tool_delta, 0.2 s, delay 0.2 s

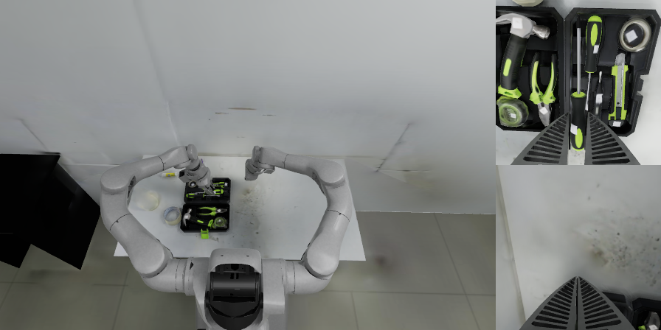R 1 1238 775, -21 95 25, 1 26 -97, 0. L -176 1248 701, 24 97 1, -5 0 100, 23. Camera 1353, 0 82 57, 100 -1 0

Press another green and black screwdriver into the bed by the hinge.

R500500500500500500500 L485494521501500506477
